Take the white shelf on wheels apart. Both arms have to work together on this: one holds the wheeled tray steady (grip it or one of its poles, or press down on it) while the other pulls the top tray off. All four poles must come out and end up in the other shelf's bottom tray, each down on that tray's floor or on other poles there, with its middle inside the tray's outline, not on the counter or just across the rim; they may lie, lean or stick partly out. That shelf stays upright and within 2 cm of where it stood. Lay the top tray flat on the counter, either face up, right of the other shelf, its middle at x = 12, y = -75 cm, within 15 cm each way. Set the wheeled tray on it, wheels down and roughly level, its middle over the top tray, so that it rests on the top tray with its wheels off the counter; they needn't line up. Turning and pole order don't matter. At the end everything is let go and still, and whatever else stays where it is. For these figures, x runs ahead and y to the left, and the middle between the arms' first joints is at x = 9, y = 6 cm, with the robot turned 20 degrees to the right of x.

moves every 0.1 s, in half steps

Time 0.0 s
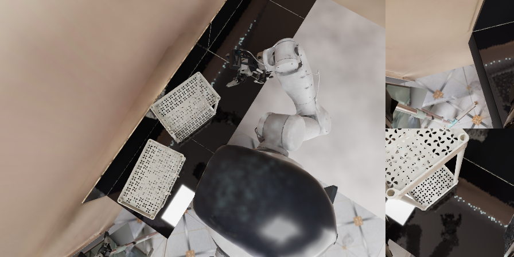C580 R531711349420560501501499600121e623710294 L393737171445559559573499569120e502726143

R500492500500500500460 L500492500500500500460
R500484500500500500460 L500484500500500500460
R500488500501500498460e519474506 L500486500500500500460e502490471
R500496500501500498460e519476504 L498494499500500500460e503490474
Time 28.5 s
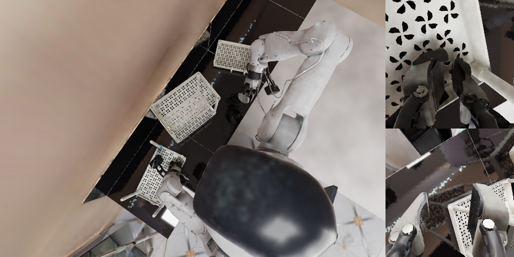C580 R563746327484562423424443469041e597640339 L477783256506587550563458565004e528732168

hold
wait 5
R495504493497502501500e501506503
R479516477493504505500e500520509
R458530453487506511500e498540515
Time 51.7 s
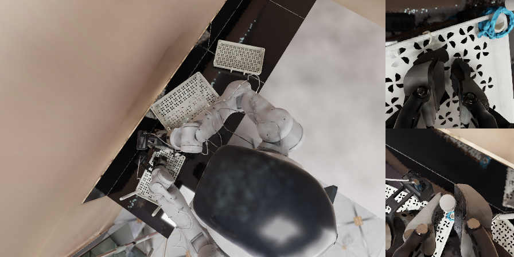C580 R446723276420560502502500600010e548716325 L454785262485586548560469574003e510732168

R496486500500500504490e501510489 L505512491
R498492499 L504510493498500499500
R501494498 L503508495
R499494497 L500506496
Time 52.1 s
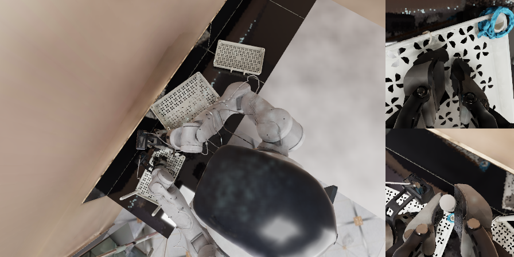C580 R446722275419559502502501600010e548717324 L454785262485586548560469574003e510732168

R498494499 L500504496498500499500
R499494502 L499500497
R499492502 L498498499499500502500
R498492499501500503490e502508492 L497496501
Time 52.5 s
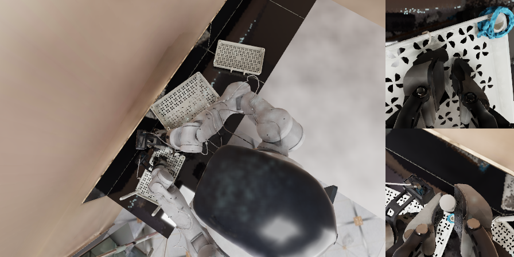C580 R446721276419558502503500600010e548716324 L454785262485586548560470574004e510732168

R498492499e503510490 L495494502502500501500
L494492503
R500496500 L493492505503500504500
R500496500 L493490505
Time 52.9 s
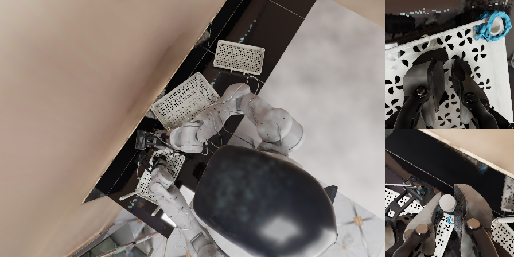C580 R445720276418558502503501600010e548717323 L453784263484586549561469573004e510732168

R498494499 L493490505
R498494499 L495492504
R500496500 L496496503
hold
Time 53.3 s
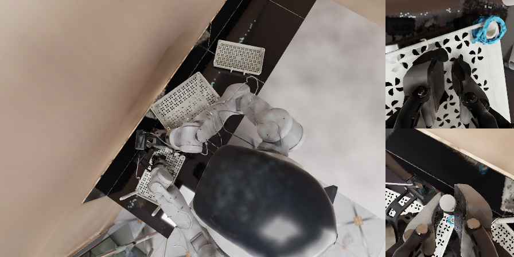C580 R445720275418558502503501600010e548717323 L453783264484585550561469573004e510732169

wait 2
R500496500501498503490e504498505
R499492502505494503490e504490514
R500488509511488501490e503476527
R497480517517484503490e504460541
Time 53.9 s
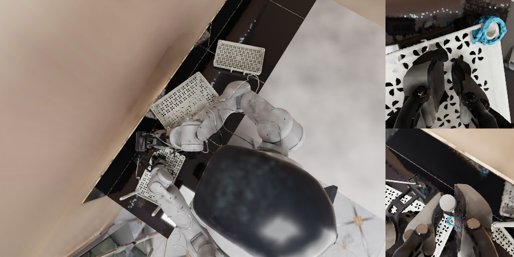C580 R445718275418557498495497600010e548714326 L452783264483585549561470573004e509732169

R499472522520482505490e506448551
R502468524520478505490e511436559
R508464527521476503490e519426561
R511460534521476503490e525416562
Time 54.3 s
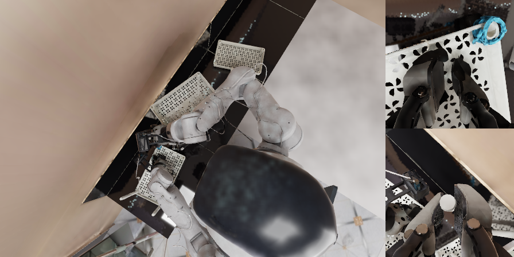C580 R447712277418556490477484596010e550701337 L452783264483585549561470573004e509732169

R517458535519476504490e536410559
R524454539515478502490e548408554
R530450540512480500490e557408546
R536444538504482500490e569410536
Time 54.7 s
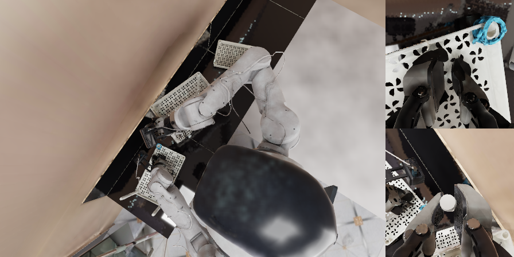C580 R453703281421558479460477589010e559684346 L452783264483585549561470573004e509732169

R542438535498484503490e581418527
R546430533493488505490e588428515
R547424526485490506490e591438505
R548416518481492510490e592452496
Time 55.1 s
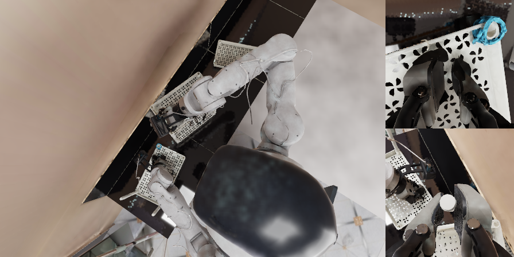C580 R463689284423553464450484585010e575670349 L452783264483585549561470573004e509732169

R549410514477494512490e591466489
R548408509474494513490e585478484
R544408507473496515490e577488481
R541410505472496517490e569498479
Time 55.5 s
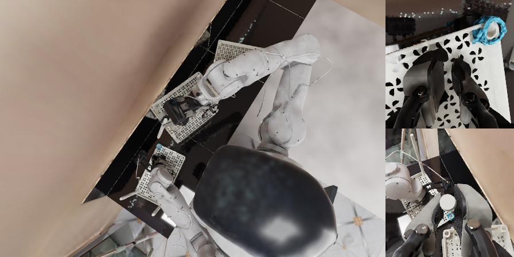C580 R471673283422540451445495584010e589666347 L452783264483585549561470573004e509732169

R537418503475498516490e557504480
R531432506481498514490e547506483
R523448504484498512490e534508485
R512468507489502508490e522506489
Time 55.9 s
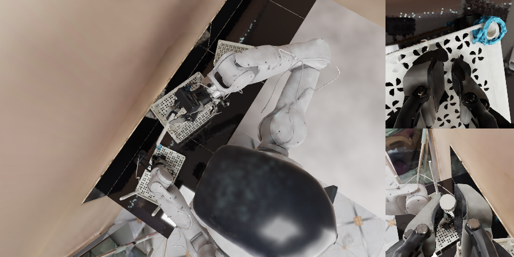C580 R478658282421524443442503582010e598667344 L452783264483585549561470573004e509732169

R506488506e512504495
R504496505
R502498505
R502498505
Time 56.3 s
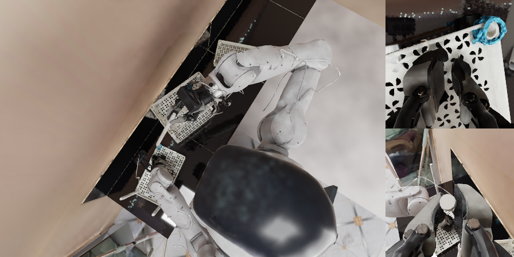C580 R479657282421522443443504582010e599667343 L452783264483585549561470573004e509732169

R500498504
R499498506
R501500507
R500500504
R500498504
R499498506
R501498507
R502498505
R500498504
R499498506
R499506502501500498490e497500501
R494528490505496491490e482496508
R487560474510488483490e458492518
R484590454515482474490e433486525
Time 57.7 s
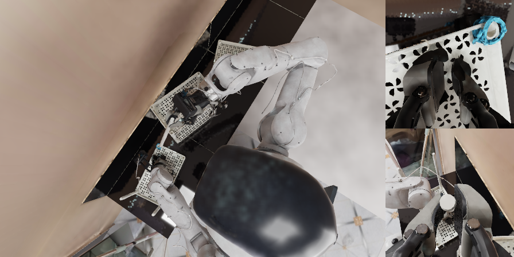C580 R477666279426532441439504579010e593666345 L452783264483585549561470573004e509732169

R488618440519478467490e416482526
R497644432524472461490e399478524
R512664433532468456490e385474518
R529676441540466454490e374472507
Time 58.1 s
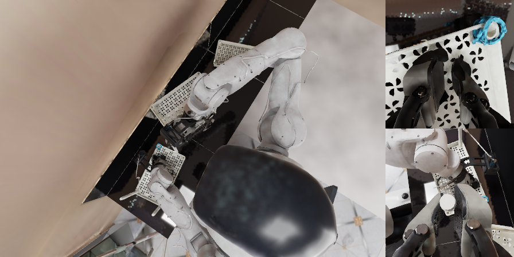C580 R478696266452563438426509566010e573661349 L452783264483585549561470573004e509732169

R545682452549464454490e365470495
R561682473555462455490e364470481
R572672499560462458490e366470468
R575656526563462462490e373472456
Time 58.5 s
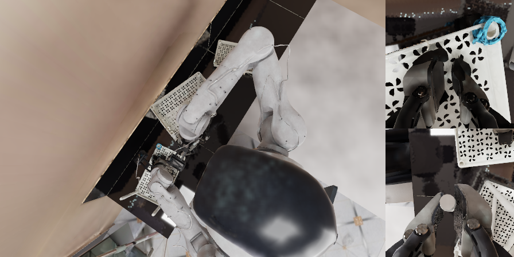C580 R492732264491593464413510548010e546656345 L452783264483585549561470573004e509732169

R572636547564462467490e384474446
R560612564562466475490e396478439
R548586573559468480490e411480438
R535562577553470484490e426484440
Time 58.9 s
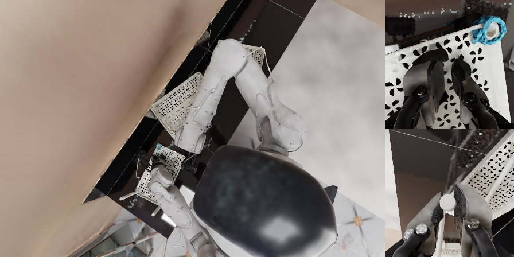C580 R502752276510599502406509532010e527652335 L452783264483585549561470573004e509732169

R524540568544476488490e443488447
R513524555533482494490e461492460
R505512532520490497490e477494476
R499504513507496499490e490498490
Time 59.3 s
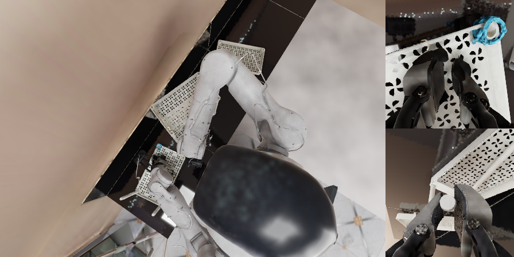C580 R506758287514595528403508521010e518650327 L452783264483585549561470573004e509732169

R497500505
hold
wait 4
R486534517509506505490e483520486
R457602556530512517490e449564455
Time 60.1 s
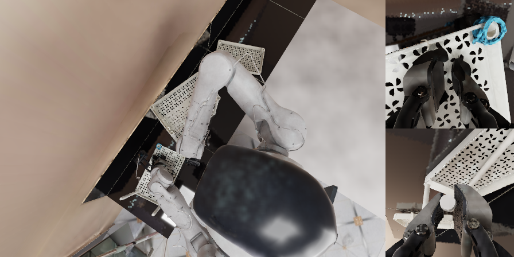C580 R502763291510594534403501524010e516652324 L452783264483585549561470573004e509732169

R444650579543510526490e430602429
R463626562534502521490e448592437
R491560525515498506490e477546467
R502516501
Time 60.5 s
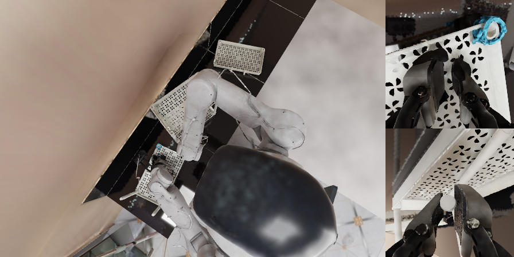C580 R495782301500586551404485525010e508666315 L452783264483585549561470573004e509732169

R500502496
R502502497
R502502497
R502502497
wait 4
R500500500499500502517
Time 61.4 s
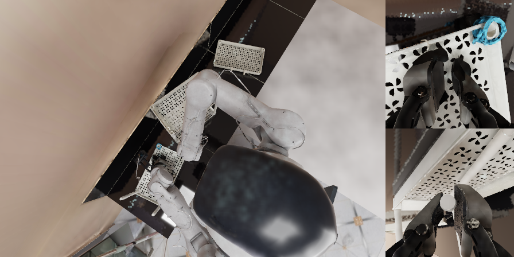C580 R495782301500586550404486525010e507666315 L452783264483585549561470573004e509732169

R500498500499500502517
R500488496502500501529
R499478490502502501518e491474483
R498476487500500500510e488470480
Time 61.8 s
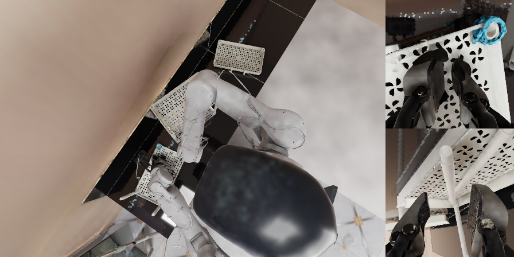C580 R495780299501587550404486526040e507664313 L452783264483585549561470573004e509732169

R495486497
R498494503
hold
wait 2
L500496488496510511500e497500485
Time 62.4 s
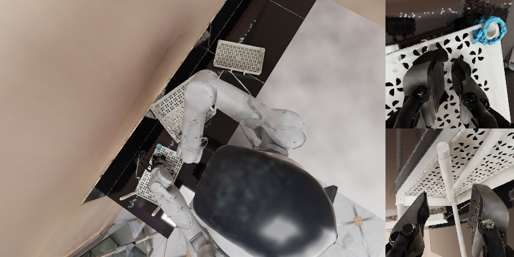C580 R495778299500587550404485525041e506662312 L452783263483585549562471573004e509731167

L503490458479540534500e481496453
L509486418456572558500e462488417
L513482391440588570500e451476395
L518476379436588569500e449464391
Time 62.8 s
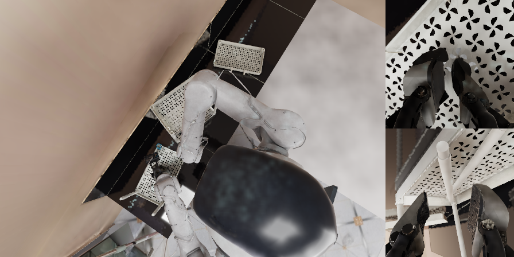C580 R495778299500586550404485525041e506662312 L453780245466589531592523532004e502729153

L516472390442574559500e457462405
L513478427462548536500e473470439
L508490473486520513500e489486475
L501496494
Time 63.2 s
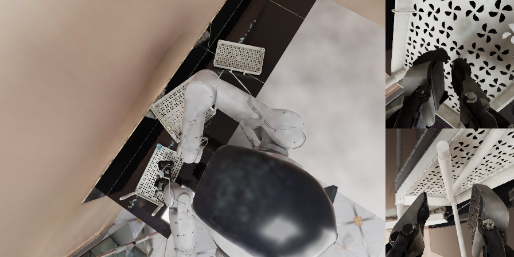C580 R495778299500586550404485525041e506662312 L455777233454586522588547498004e497723140

hold
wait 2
L502516464483514509500e497490480
L509540395451540525500e492468441
L515546375444544526500e493460432
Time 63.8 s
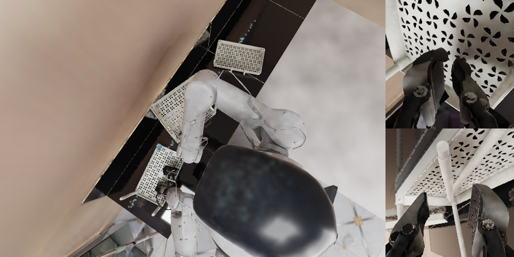C580 R495778299500586550404485525041e506662312 L455781220447584513579554473004e496721135

L516528431471522511500e498476462
L507506483495506502500
hold
hold
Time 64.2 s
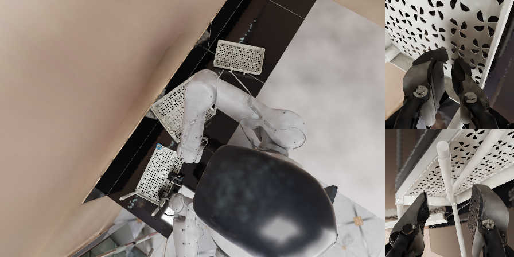C580 R495778299500586550404485525041e506662313 L456783215445583510576554464004e496718131

hold
hold
R509500484492506498500e506500510
R529496441468516491500e525498542
R539478389440528489500e551498577
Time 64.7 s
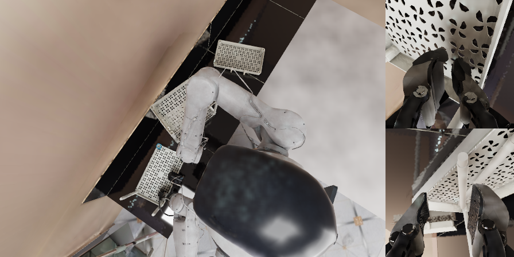C580 R498778293505591542405491530041e508662315 L456783215445583510576554464004e496718131

R529444358423536491500e572496596
R506412354419534498500e585496594
R487400380429528504500e580496577
R486424428454518504500e558498548
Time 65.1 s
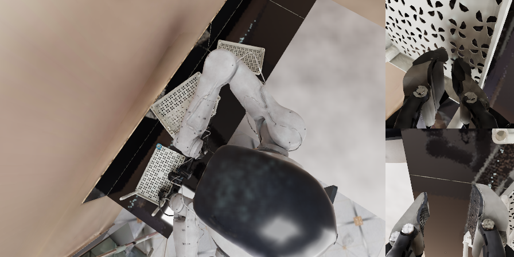C580 R502762263513598483414519548041e523661333 L456783215446583510576554464004e496718131

R489466475482510504500e527500522
R495492497
hold
hold
R496498503
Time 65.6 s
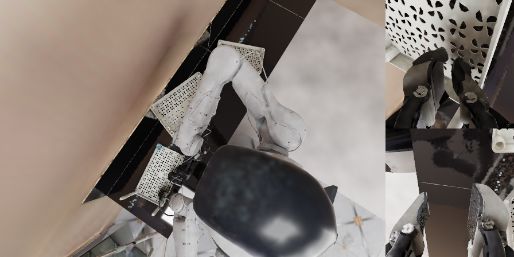C580 R501760261511597478416521549041e526661335 L456783215446583510576554464004e496718131

hold
hold
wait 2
R470490476494496510500e491500492
R398452413477486533500e470502476
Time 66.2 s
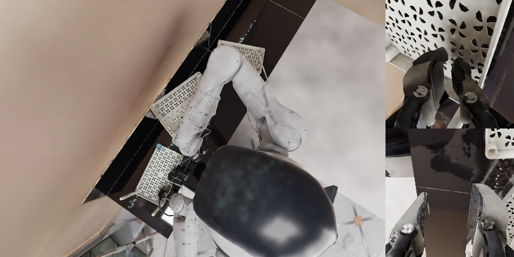C580 R495757257505596474414517548041e525661334 L456783215446583510576554464004e496718131

R333398335458474554500e448504454
R325346289446468564500e438504442
R366330298445468556500e445506444
R424372361463478537500e463504459
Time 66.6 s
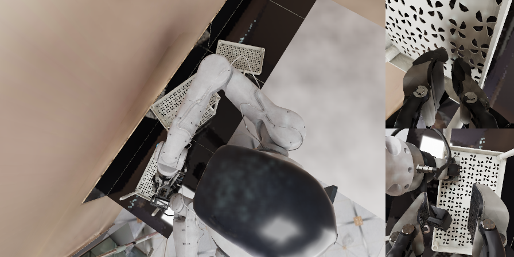C580 R464728221477577441404493528041e516661326 L456783215446583510576554464004e496718131

R475446438486490513500e482504479
R502494480
R506506494
R506504494
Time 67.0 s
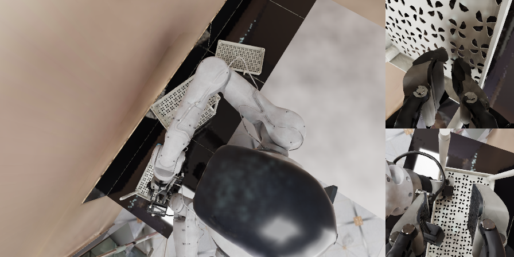C580 R462724217476574437404491526041e514661324 L456783215446583510576554464004e496718131

R504504493
R504504493
R506504494
R507504492
R507504492
R507504492
R507504492
R507504492
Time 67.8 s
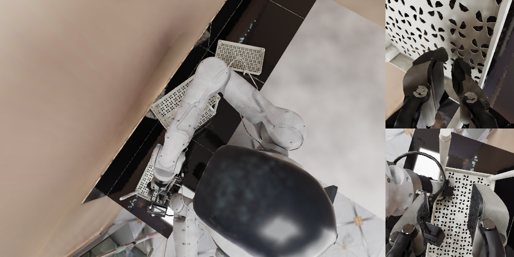C580 R462724216476574438404491526041e514662323 L456783215446583510576554464004e496718131

R505504496
hold
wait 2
R493516480494498499500e490520490
R478548433477496496500e472564464
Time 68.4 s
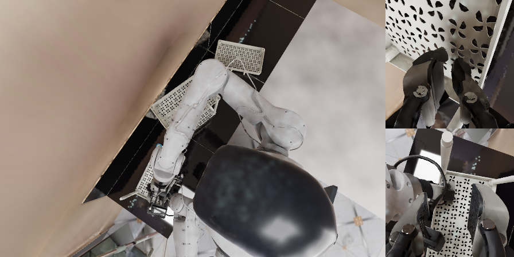C580 R461726212477572434403492525041e512665321 L456783215446583510576554464004e496718131

R474574398465496492500e464598441
R489572413472496489500e476586445
R498538458488498493500e489544471
R499508490
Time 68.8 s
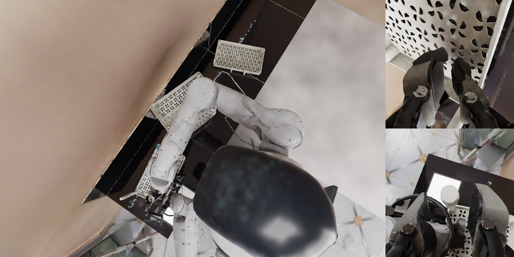C580 R459737199482562423403500523041e508678314 L456783215446583510576554464004e496718131

hold
hold
hold
hold
R497504496500500500485 L500512500
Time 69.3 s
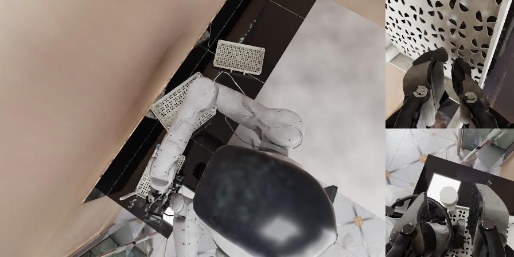C580 R458736199482562423403500523039e508678313 L456783215446583510576554464004e496718131

R496508491500500500485 L503524499
R498506492500500500464 L508528493497500498500
R502502497500500500472 L518526489494500494500
R497500501500502500485 L522524489494502494500
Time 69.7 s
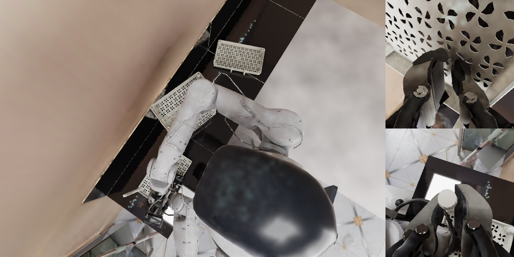C580 R459737197482562423403500523010e507678312 L456786215445583510576554464004e496718131

R496500503500502500490 L524526486495502493500e523506497
R496488500497500501490 L523526488495502493500e524506498
R493476496496500503490 L523524488495500493500
R492466493494500503490 L521524487495500493500
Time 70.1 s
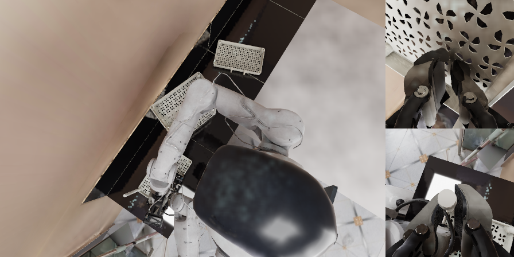C580 R459737197483562423403500522010e507678312 L456786215445583510576554463002e498719131

R489458491493502505490 L521524487494502494505
R488452489491502504490 L521524487496502495505
R485452489491500504490 L520524488497502494505
R490470497495500504490 L520524488495500493505e522506498
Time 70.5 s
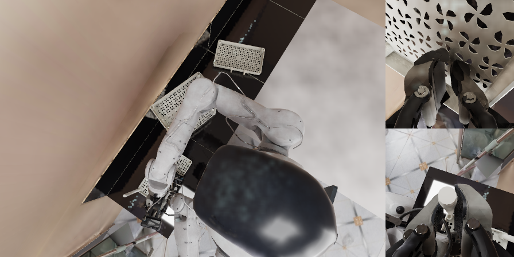C580 R457730195481558421402499522010e507677312 L456786214445583510575554463002e499719131

R494478499496502503490 L514514492497500494505e522508501
R493474496 L508506498499498497505
R493482501 L508506498499500497505
R494490503499500502490 L504504500501500498505
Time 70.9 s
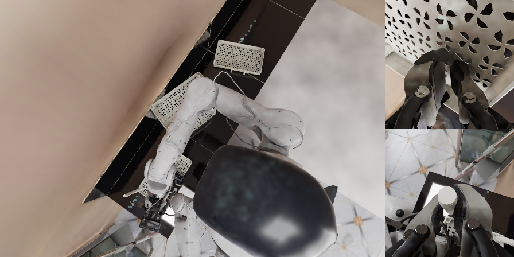C580 R457726194481557420403499523010e507676313 L457786214446583510576554463002e501720131

R496494503 L502502501500500500505
R496492503 L500500500500500500505
R496492503 L499498502502498501506e517506503
R496494503497502501490 L496496503502498501505e520508505
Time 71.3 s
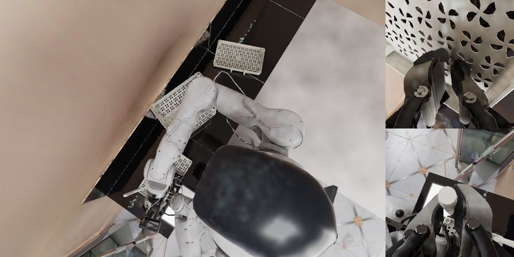C580 R457725194481556420403498522010e507675313 L456786215445583510576554464003e502720131

R496496503 L497496505
R496496503 L494492506
R495496504 L494492506501500503500
R495494504 L493492505503500504500
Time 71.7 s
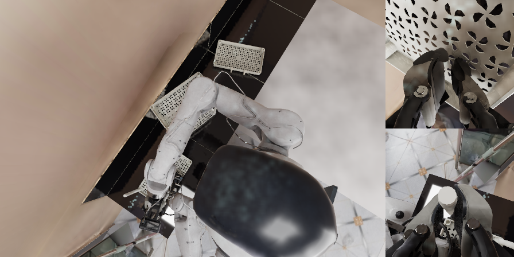C580 R457724193480555419403498522010e507675313 L456785215445583510576555464003e504721132

R495494504 L494492506
R495494504 L494492506502498501500e518506505
R495496504 L493492505e522508506
R496496503499500502490 L497494505503498502500
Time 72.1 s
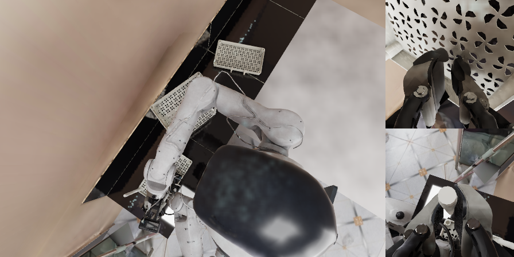C580 R457723193480555419403498523010e507675313 L455783216444582511575556465003e506722133

R496496503 L496496503
R496496503
R496498503
R495498504
R497498505
R495498504
R495498504
R496498503
R495498504
R495498504
R495498504
R495498504
R495498504
R495498504
R498500503
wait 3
R477486540508512502490e509478521
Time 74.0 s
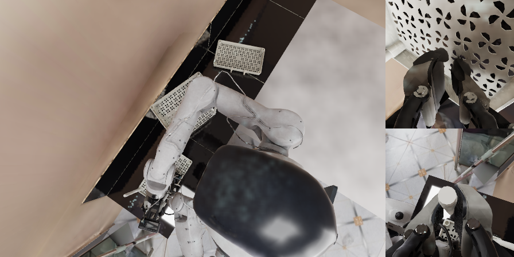C580 R456723195479556420403498524010e508673314 L454783216443582512575557466003e506722133

R443450626526538503490e531430559
R432412691536556504490e556392584
R455410661528546507490e556406568
R488450571511518504490e529456530
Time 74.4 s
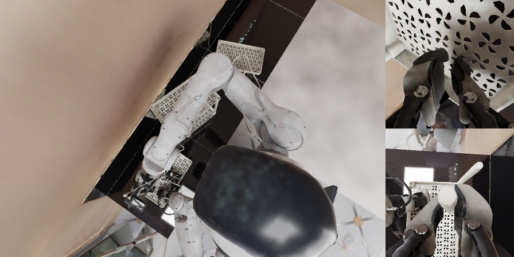C580 R445709224456568442415489551010e516659326 L454783216443582512575557466003e506722133

R504490514
R504502500
hold
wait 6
R523532513511498492490e502496501
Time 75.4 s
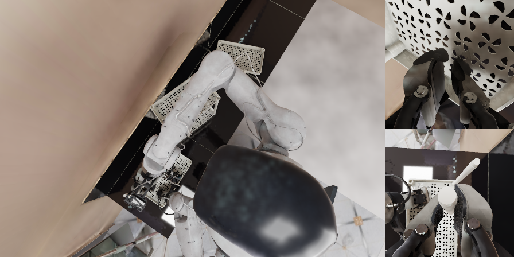C580 R447710225457570443414489551010e517657327 L454783216443582512575557466003e506722133

R582606553538490478490e508486507
R656676615568480460490e516474512
R709694675585474447490e522466514
R631608617553484468490e515478511
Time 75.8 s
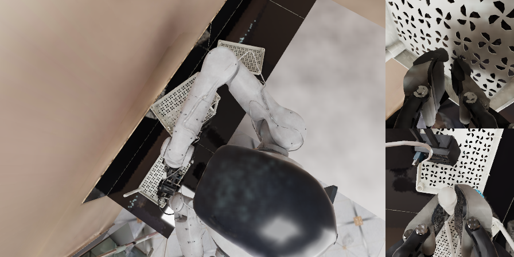C580 R477741249486596477406495534010e520653329 L454783216443582512575557466003e506722133

R626574626550486468490e516480509
R653564657558482462490e517474510
R632546629546486466490e516480509
R550512553519496487490e507490504
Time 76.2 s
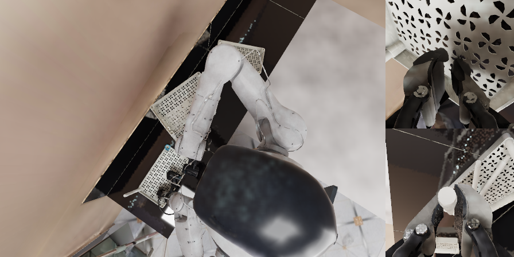C580 R502751274509599509403506525010e522650330 L454783216443581512575557466003e506722133

R508502511
hold
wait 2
R496516511504500500490e493506496
R491560545518500501490e476528486
